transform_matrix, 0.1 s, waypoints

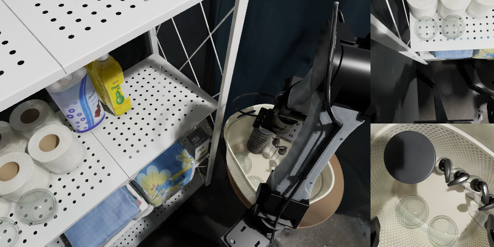R 143 -479 -80, 10 -32 -94, -95 -32 1, 98. L 194 247 309, 47 -2 -88, -1 -100 2, 98. Camera 38 2 599, 40 -35 -85, -66 -75 0
right matrix: 0.301 -0.949 0.098 0.143 -0.894 -0.316 -0.319 -0.479 0.333 0.009 -0.943 -0.080; gripper: 0.098
left matrix: 0.884 -0.006 0.468 0.194 0.002 -1.000 -0.016 0.247 0.468 0.015 -0.884 0.309; gripper: 0.098

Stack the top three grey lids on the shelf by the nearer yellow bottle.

right matrix: 0.603 -0.737 0.305 0.157 -0.663 -0.676 -0.322 -0.490 0.443 -0.008 -0.896 -0.098
